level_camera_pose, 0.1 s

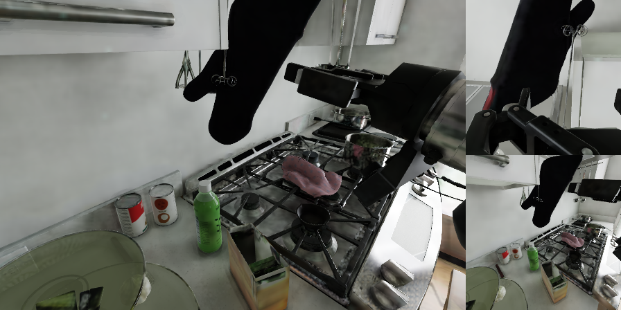R 110 33 349, -55 -17 82, -82 -8 -57, 88. Camera 503, -1 43 90, 100 1 0
R527508337445483582418492443088

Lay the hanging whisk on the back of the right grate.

R527507336445479581419492442088
